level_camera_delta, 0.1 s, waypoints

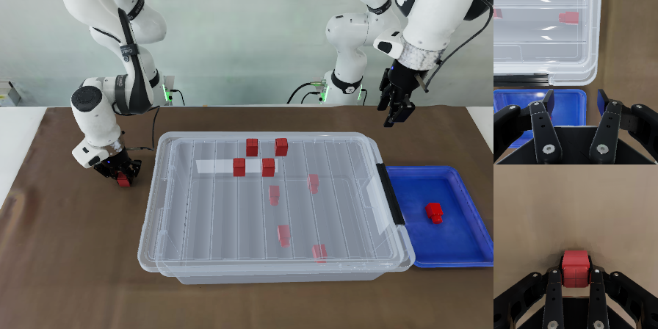R -363 870 574, -2 100 0, -100 -2 -3, 31. L 365 582 589, 0 100 0, -2 0 100, 57. Camera 886, 2 80 59, 100 -3 0

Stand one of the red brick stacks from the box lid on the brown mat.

R500500500500500498469 L499500499501501500499
